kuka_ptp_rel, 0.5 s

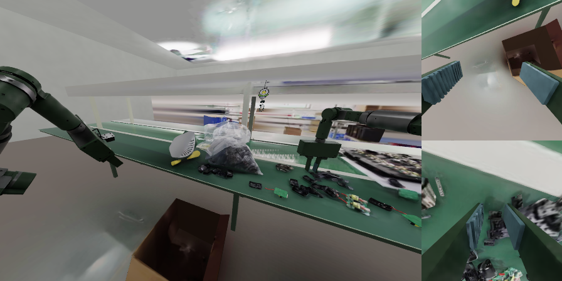R joints 33 60 -47 -46 129 91 14, 663 -536 23, 1 0 -100, -17 -99 0, 29. L joints -17 55 -41 -112 -87 124 -33, 535 372 149, 57 1 -82, -51 -78 -36, 86. Torso joints 310. Base. Camera 124 1 351, 95 -1 -31, -1 -100 1

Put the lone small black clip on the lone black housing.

R: PTP_REL {A1 -0.21, A2 -0.33, A3 0.00, A4 -0.96, A5 -0.13, A6 -0.85, A7 0.07}
R: GRIP(28.4)
